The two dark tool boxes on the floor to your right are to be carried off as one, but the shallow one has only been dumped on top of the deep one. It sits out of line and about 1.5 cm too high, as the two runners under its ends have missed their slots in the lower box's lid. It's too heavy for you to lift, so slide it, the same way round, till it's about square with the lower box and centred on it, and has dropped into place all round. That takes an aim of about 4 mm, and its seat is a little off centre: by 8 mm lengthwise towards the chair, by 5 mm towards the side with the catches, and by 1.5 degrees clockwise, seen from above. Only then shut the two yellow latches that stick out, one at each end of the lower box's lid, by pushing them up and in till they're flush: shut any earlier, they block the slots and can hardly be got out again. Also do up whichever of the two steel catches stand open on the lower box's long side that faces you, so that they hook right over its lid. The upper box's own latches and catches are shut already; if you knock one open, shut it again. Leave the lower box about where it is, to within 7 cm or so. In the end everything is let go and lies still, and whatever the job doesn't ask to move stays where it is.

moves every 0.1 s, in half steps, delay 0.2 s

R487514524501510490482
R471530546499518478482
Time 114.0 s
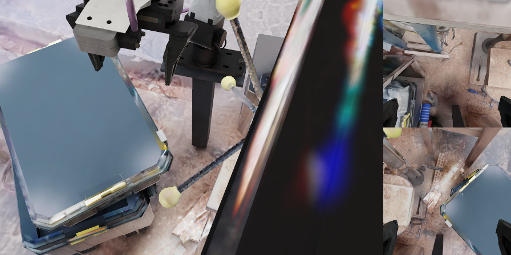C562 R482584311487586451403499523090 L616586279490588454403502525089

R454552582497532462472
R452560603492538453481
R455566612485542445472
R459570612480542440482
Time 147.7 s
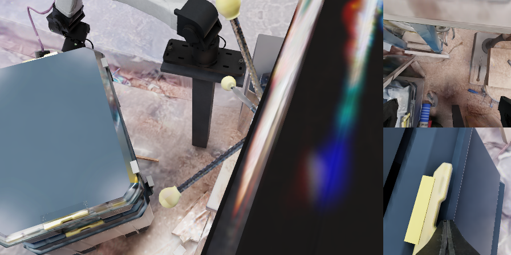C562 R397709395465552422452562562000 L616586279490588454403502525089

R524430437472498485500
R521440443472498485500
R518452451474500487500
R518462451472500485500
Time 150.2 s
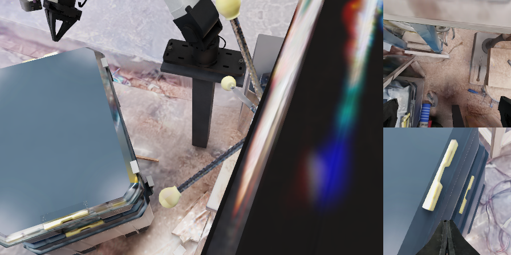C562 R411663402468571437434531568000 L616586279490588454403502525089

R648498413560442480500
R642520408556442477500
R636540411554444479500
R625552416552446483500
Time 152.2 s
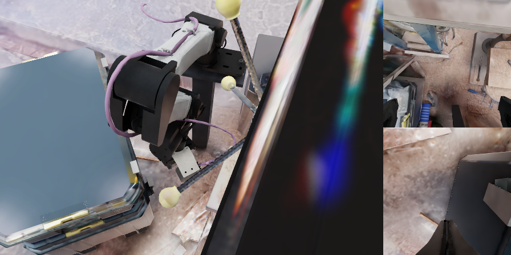C562 R485714327481594471422468446000 L616586279490588454403502525089

R466504472483496526500
R472510485487498524500
R477508495492500519500
R478504499496502515500
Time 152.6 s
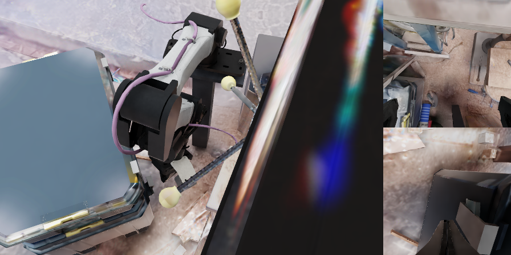C562 R482715319473587458430452447000 L616586279490588454403502525089

R476498501498504512500
R478500505499506510500
R479502507499506510500
R481502506499506510500
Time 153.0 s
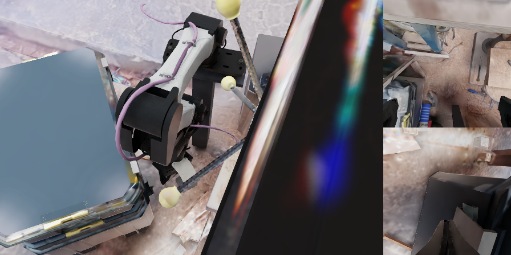C562 R482715318472585455433449446000 L616586279490588454403502525089

R483504508501506508500
R489504509502504504500
R493502505
R497500504
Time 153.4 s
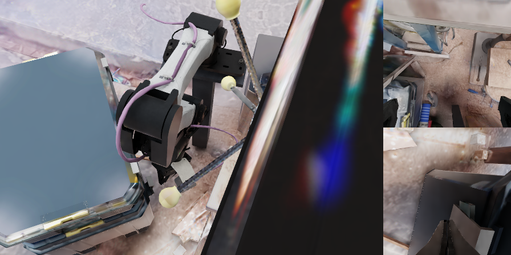C562 R480716318468583455434447447000 L616586279490588454403502525089

hold
hold
hold
hold
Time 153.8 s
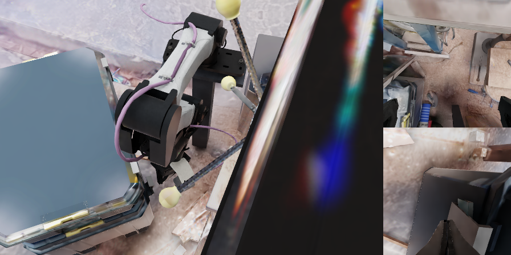C562 R479715318467583455434446448000 L616586279490588454403502525089

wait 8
R490500497
R479498493
R470492486498500502500
R466484472495500505500
R465474458491498505500
R462468452489498507500
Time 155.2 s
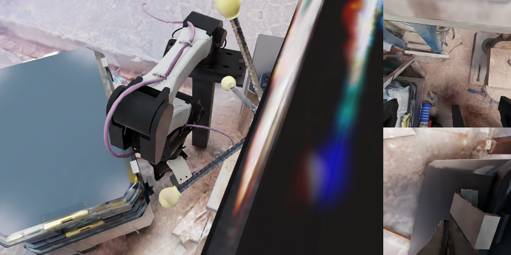C562 R477716321467585459433448448000 L616586279490588454403502525089

R458468455489498507500
R456470455487500510500
R447464446484502514500
R438460439480504519500
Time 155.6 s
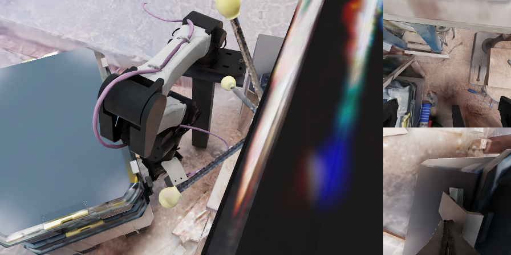C562 R474715319467585458433448448000 L616586279490588454403502525089

R446462442482502518500
R455464449484502516500
R462466452484502516500
R462466452484502514500
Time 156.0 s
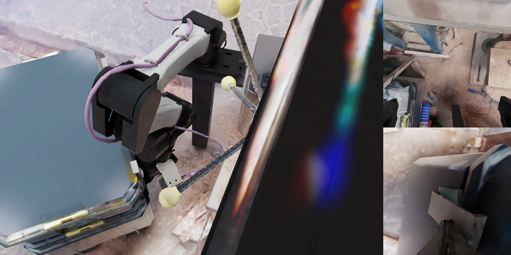C562 R471714318465584458433446449000 L616586279490588454403502525089

R462464452484502514500
R462464452484502514500
R464466456484502514500
R465468458484504514500
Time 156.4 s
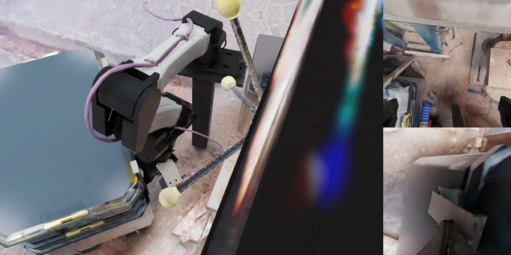C562 R471714318466584458433447448000 L616586279490588454403502525089

R465468458482504514500
R465468458482504514500
R485480478489502509500
R507494495495500505500
R521492509501504496500
R535490524508506487500
R554470546516516470500
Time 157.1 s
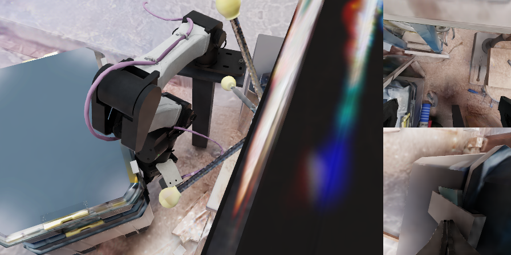C562 R471714318466584458433447448000 L616586279490588454403502525089

R577458569526520452500
R586428592539526443518
R592412609550528435518
R563392603552522445531
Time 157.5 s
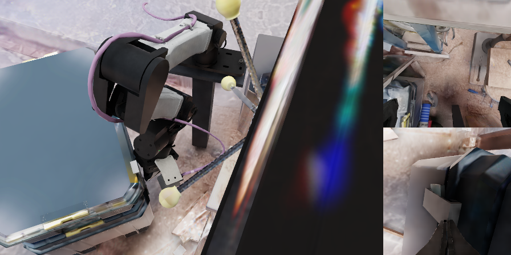C562 R472703318468586460427451453002 L616586279490588454403502525089

R541390606556516451519
R518390611557508457528
R492372596550502466519
R463356577535496477528
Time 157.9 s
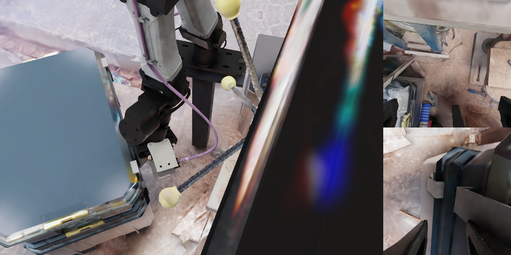C562 R473682321477592469416465458039 L616586279490588454403502525089

R451356560524490485518
R483390573528484478527
R499408573529480474519
R523448554523482473510
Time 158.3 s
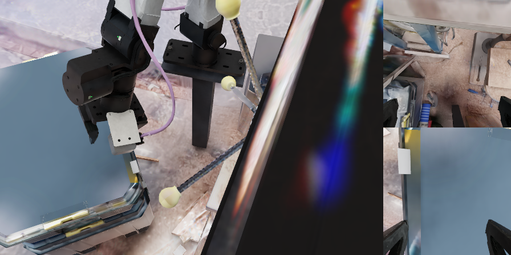C562 R456652324471592472416462462075 L616586279490588454403502525089

R541484535517484474500
R562524527516486470500
R559532521514490470500
R550528514509494475500
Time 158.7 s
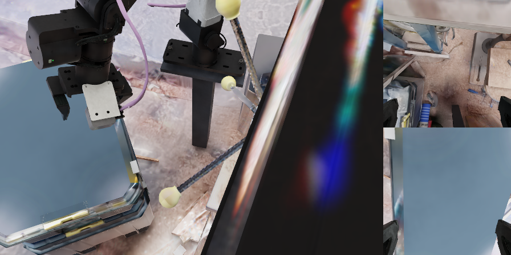C562 R450640330472593477417464456089 L616586279490588454403502525089

R544526511507494477500
R537522509508496481500
R531520508506496485500
R521514505505498491500
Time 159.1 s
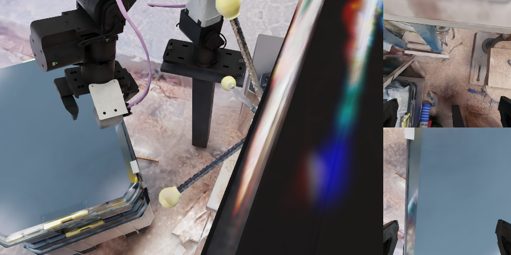C562 R453641331478595479416471453089 L616586279490588454403502525089

R512508502
R506506503
R502504502
hold
